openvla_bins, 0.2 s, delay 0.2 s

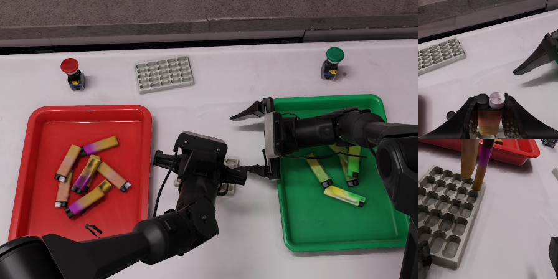R 58 8 925, -88 14 45, -6 -98 20, 100. L -8 7 834, 10 -57 81, 97 22 4, 22. Camera 871, 0 -43 -90

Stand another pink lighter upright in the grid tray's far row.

128 128 128 128 128 128 255 128 129 133 128 128 128 28
